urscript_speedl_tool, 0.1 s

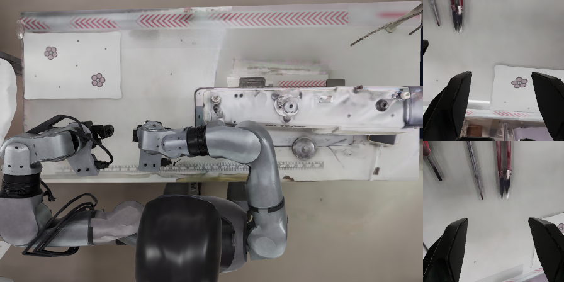R -177 668 7, -27 96 9, -95 -28 11, 54. L -296 618 10, 0 99 17, -100 1 -7, 54. Camera 768, -3 100 -3, 100 3 0

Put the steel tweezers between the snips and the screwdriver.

speedl(in_tool([-0.077, 0.078, -0.138, -0.14, 0.17, 0.49]), a=5) # right
rq_move(85) # right
speedl(in_tool([0.000, 0.000, 0.000, 0.00, 0.00, 0.00]), a=5) # left
rq_move(85) # left
